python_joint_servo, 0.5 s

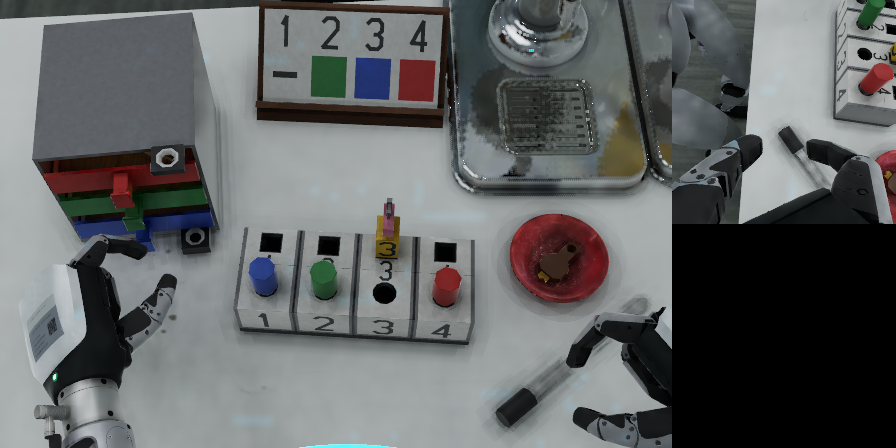R joints 48 -76 -9 -8 0 -33 -9, 218 -186 130, 2 69 -72, 99 6 9, 34, tips 11 108 170, 8 163 177, -1 112 105, -22 117 102, -41 128 102. L joints 13 10 2 -1 33 5 15, 354 201 73, 70 -61 -39, 71 67 23, 29, tips 14 111 163, 20 161 176, 17 111 102, 38 117 97, 57 126 94. Camera -18 -4 843, 48 3 -88, 2 -100 -3
right.servo_j([0.842, -1.321, -0.151, -0.139, 0.006, -0.582, -0.153])
right.gripper.move(0.034)
right.move_thumb(0.011, 0.108, 0.170)
right.move_index(0.008, 0.163, 0.177)
right.move_middle(-0.001, 0.112, 0.105)
right.move_ring(-0.022, 0.117, 0.102)
right.move_little(-0.041, 0.128, 0.102)
left.servo_j([0.221, 0.182, 0.040, -0.016, 0.584, 0.088, 0.266])
left.gripper.move(0.029)
left.move_thumb(0.014, 0.111, 0.163)
left.move_index(0.020, 0.161, 0.176)
left.move_middle(0.017, 0.111, 0.102)
left.move_ring(0.038, 0.117, 0.097)
left.move_little(0.057, 0.126, 0.094)

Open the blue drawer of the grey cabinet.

right.gripper.move(0.037)
right.move_index(0.008, 0.162, 0.177)
left.servo_j([0.193, 0.359, -0.034, 0.191, 0.804, -0.125, 0.458])
left.gripper.move(0.037)
left.move_little(0.057, 0.126, 0.093)
